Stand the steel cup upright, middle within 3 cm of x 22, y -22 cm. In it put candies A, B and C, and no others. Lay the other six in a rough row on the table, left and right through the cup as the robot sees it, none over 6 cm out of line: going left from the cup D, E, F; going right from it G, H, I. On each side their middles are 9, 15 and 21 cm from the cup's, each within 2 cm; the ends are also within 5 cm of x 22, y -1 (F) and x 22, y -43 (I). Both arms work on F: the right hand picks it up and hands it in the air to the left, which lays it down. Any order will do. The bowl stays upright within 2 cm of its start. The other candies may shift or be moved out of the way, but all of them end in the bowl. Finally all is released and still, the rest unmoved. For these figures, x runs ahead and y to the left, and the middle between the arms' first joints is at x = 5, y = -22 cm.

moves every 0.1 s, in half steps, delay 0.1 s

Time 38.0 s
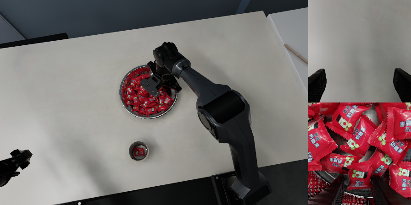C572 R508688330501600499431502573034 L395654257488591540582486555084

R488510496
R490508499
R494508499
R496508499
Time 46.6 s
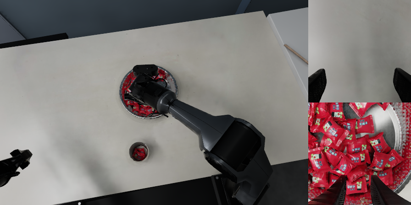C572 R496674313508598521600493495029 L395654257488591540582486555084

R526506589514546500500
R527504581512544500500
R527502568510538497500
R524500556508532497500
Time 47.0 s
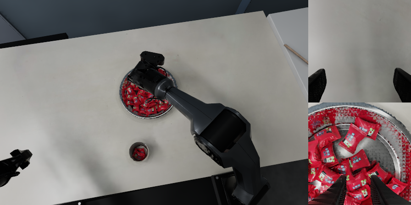C572 R498676327511596525596496471029 L395654257488591540582486555084

R521496537507520497500
R520496531505518497500
R518494529505516495500
R516496529505516495500
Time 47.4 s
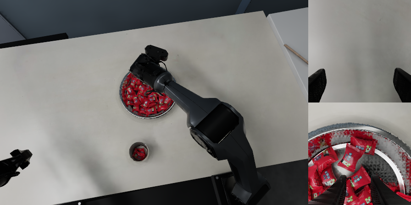C572 R500677332513596526592498460029 L395654257488591540582486555084

R517494525505514495500
R517494523505512497500
R517494523505512497500
R517494523505512497500
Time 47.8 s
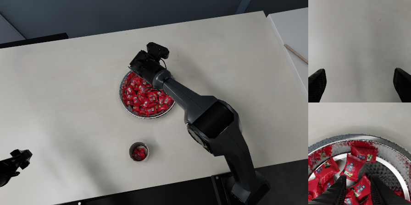C572 R501678336516595527588499453029 L395654257488591540582486555084

R517494521503512494500
R516492514503508494500
R515492510501506494500
R513490506
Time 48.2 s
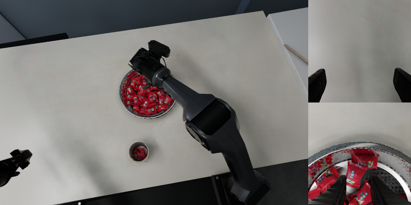C572 R501679338517595527586499449029 L395654257488591540582486555084

R513490506
R514490504
R513492506
R509492505
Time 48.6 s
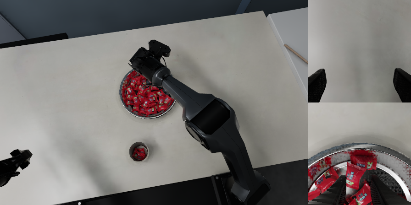C572 R502679338518595527586499449029 L395654257488591540582486555084

R506494503
hold
hold
hold
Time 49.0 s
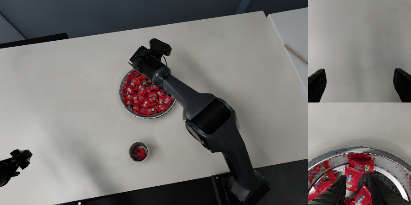C572 R503678339519594527585498448029 L395654257488591540582486555084

hold
R504518503507498497521
R508534503513498494521
R507542505515498492512
R495526505515498496500
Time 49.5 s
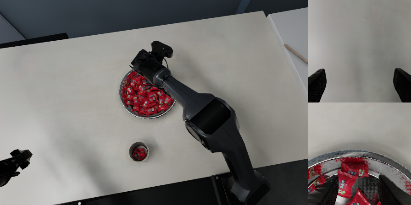C572 R505680339523593528584495447048 L395654257488591540582486555084

R489520507508496501500
R491520507
R491524505
R495526503
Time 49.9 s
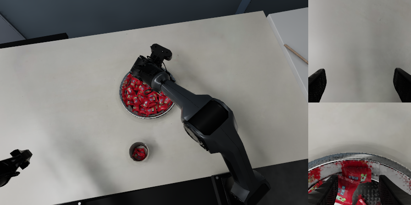C572 R505683340525591533585497447049 L395654257488591540582486555084

R499526504
R499524506
R501524508
R499518506
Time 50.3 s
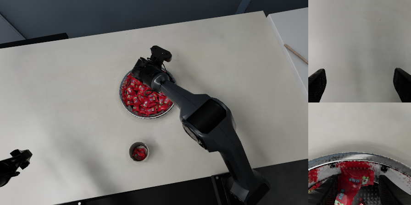C572 R506687340524591533585496447049 L395654257488591540582486555084

R497512504
R498508502
R498508502
R498508502
R498508502
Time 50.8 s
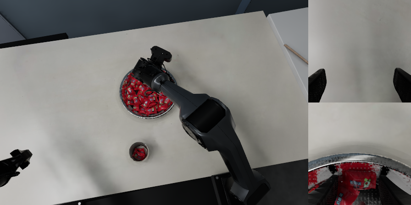C572 R506688341524591533585497447049 L395654257488591540582486555084

R500506502
R500504500
hold
hold
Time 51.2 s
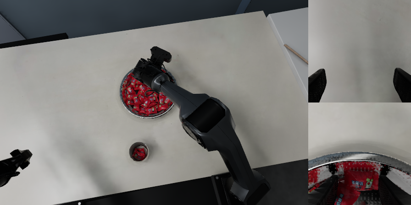C572 R505689341523591534585497448049 L395654257488591540582486555084

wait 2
R502500500500500498495
R502500500500500498495
R500500500500500500492
R500500500500502500492
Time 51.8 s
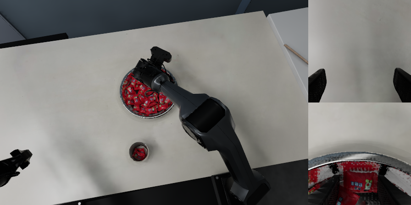C572 R505689341524591534586497448046 L395654257488591540582486555084

R500500500500502500492
R498500500500500500492
R498498500502500500495
R498498500502500500495
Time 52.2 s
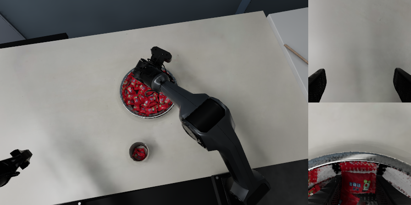C572 R506689341524591534585497448041 L395654257488591540582486555084

R500458502502500502506
R499416504
R497388495501496504500
R494376485501494506500
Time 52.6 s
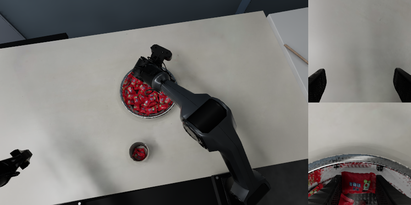C572 R506686342524591535585497448041 L395654257488591540582486555084

R488410454495490505500
R482446429489486507500
R479472418485486504500
R472488409483484504500
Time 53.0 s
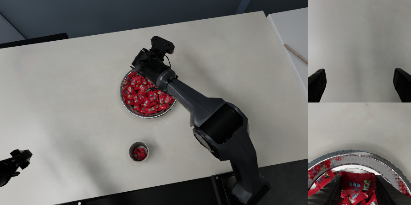C572 R505670337520592535588500452041 L395654257488591540582486555084

R471492407483482504500
R471492403483482506500
R478492428489486505500
R476490430489488507500
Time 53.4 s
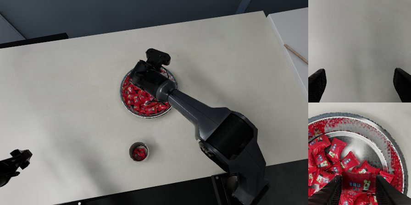C572 R501670323516594528591496460041 L395654257488591540582486555084

R475490422487486506500
R472492409485484506500
R476492430489486505500
R474492430489486507500
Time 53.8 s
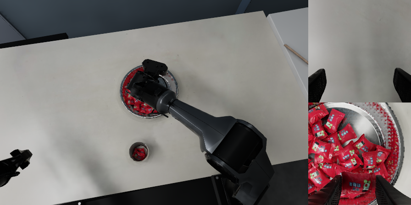C572 R499669311514596523594495466041 L395654257488591540582486555084

R475492422487486506500
R474492410485484506500
R478492430489488507500
R476492428489486507500
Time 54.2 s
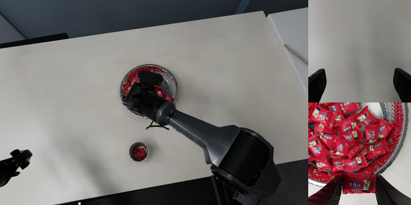C572 R495669300510598519596495473041 L395654257488591540582486555084

R475492420487484506500
R474494410485484506500
R478494428489486507500
R478494426487488506500
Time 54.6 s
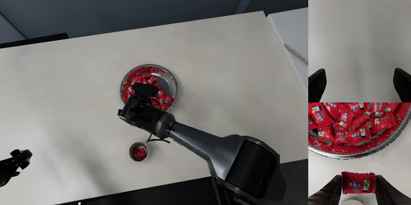C572 R493668291508599514598495479041 L395654257488591540582486555084

R477492420487486506500
R475492408485484506500
R480492426487486504500
R484494431487488504500
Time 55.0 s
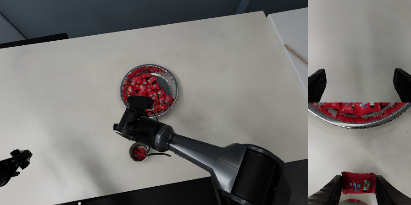C572 R489668278504600509599497488041 L395654257488591540582486555084

R487494434488488502500
R489494432488488502500
R489492436488490502500
R491492446490492503500
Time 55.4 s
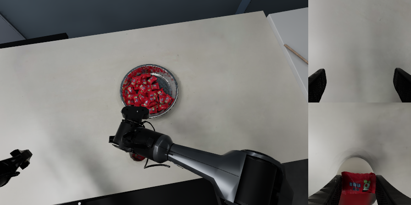C572 R486668269503600504600498494041 L395654257488591540582486555084

R494492455492492503500
R499494467494494501500
R499500478494496501500
R500506484
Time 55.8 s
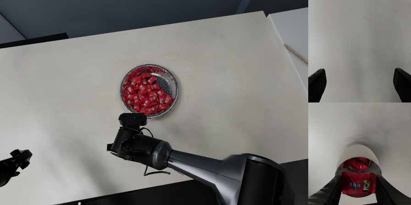C572 R485668264502600502600498497041 L395654257488591540582486555084

R500510486
R500514488
R497516490
R495516489
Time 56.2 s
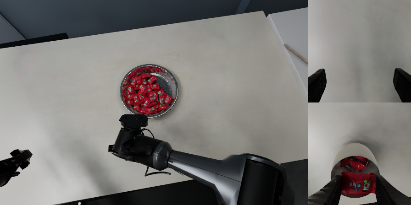C572 R486670264503600501600497497041 L395654257488591540582486555084

R495512489
R495506489
R495502489
R495502489
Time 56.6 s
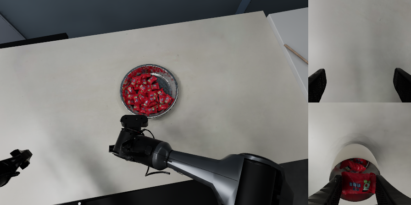C572 R486671264503600501600497497041 L395654257488591540582486555084

R495502489
R495502489
R497502492
R499500494
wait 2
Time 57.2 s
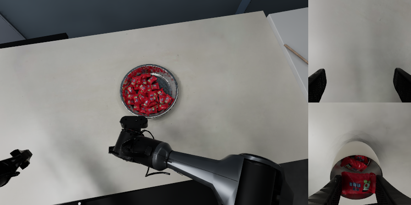C572 R486671263502600499600498498041 L395654257488591540582486555084

hold
hold
R500498500500500500514
R500496500502500500507
R502474512502498500500
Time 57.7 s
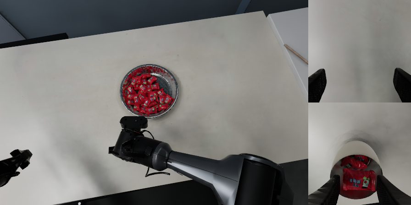C572 R486671262502600499600498498047 L395654257488591540582486555084

R507454523502496502500
R513460548501490504500
R524474570502486502500
R526490570500486500500
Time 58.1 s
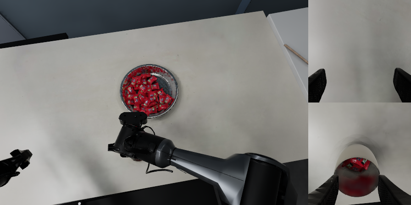C572 R486668266500600500600500502048 L395654257488591540582486555084

R528500573500484498500
R529508577500484498500
R531514579500484498500
R529516583500482498500
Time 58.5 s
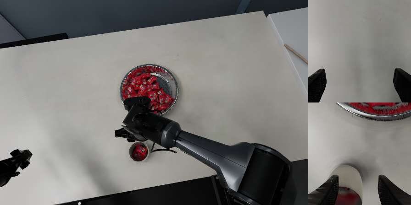C572 R491668278501600500599499511048 L395654257488591540582486555084

R526514585500482500500
R524514584500482500500
R526514587502482500500
R526514587502482502500
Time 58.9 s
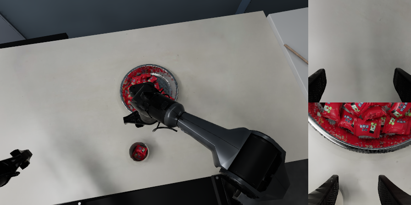C572 R496671291502600499598498520048 L395654257488591540582486555084

R526514585502482502500
R524514586502482502500
R524514586502482500500
R523512582502484500500
